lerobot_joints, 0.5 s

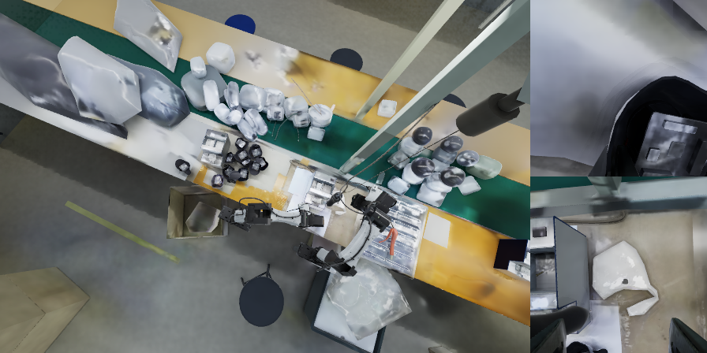R joints -12 87 103 -79 -13 -9, 333 -295 288, 46 13 -88, 2 -99 -13, 60. L joints -69 112 78 -35 -4 -104, 167 -146 43, 19 -29 -94, 55 -76 35, 4. Camera -29 76 1343, 25 10 -96, 42 -91 2
{"right_j1.pos": -12.3, "right_j2.pos": 87.4, "right_j3.pos": 102.7, "right_j4.pos": -79.2, "right_j5.pos": -12.9, "right_j6.pos": -8.6, "right_grip.pos": 61, "left_j1.pos": -69.1, "left_j2.pos": 112.5, "left_j3.pos": 77.8, "left_j4.pos": -35.3, "left_j5.pos": -4.2, "left_j6.pos": -103.9, "left_grip.pos": 4}

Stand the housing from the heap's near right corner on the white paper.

{"right_j1.pos": -12.3, "right_j2.pos": 87.4, "right_j3.pos": 102.7, "right_j4.pos": -79.2, "right_j5.pos": -12.9, "right_j6.pos": -8.6, "right_grip.pos": 61, "left_j1.pos": -69.0, "left_j2.pos": 113.1, "left_j3.pos": 78.5, "left_j4.pos": -35.3, "left_j5.pos": -3.2, "left_j6.pos": -102.7, "left_grip.pos": 0}
